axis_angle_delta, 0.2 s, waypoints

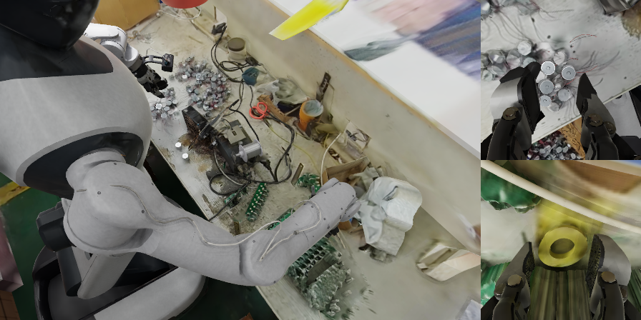R 486 -353 12, 6 2 -100, 19 -98 0, 52. L 228 360 138, 39 -18 -90, -42 -91 0, 31. Camera 97 -507 985, 25 45 -86, 87 -49 -1

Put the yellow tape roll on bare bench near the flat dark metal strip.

right position: 0.0 0.0 0.0; rotation: -0.61 0.01 0.80 0.3; gripper: 5.3
left position: 0.0 0.0 0.0; rotation: -0.20 -0.04 0.98 0.7; gripper: 3.1
